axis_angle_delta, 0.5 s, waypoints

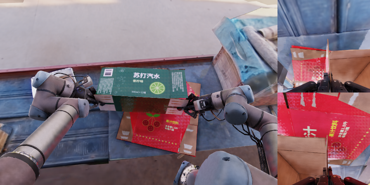R 413 -215 157, 15 75 -64, -98 19 0, 3. L 471 179 165, -7 -71 -70, 99 -10 0, 3. Camera 60 25 995, 48 -4 -87, -8 -100 0

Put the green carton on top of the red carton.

right position: 0.0 -10.5 -0.9; rotation: 0.01 -0.07 -1.00 9.9; gripper: 0.0
left position: 6.7 -12.2 -0.9; rotation: 0.00 -0.07 -1.00 9.5; gripper: 0.0
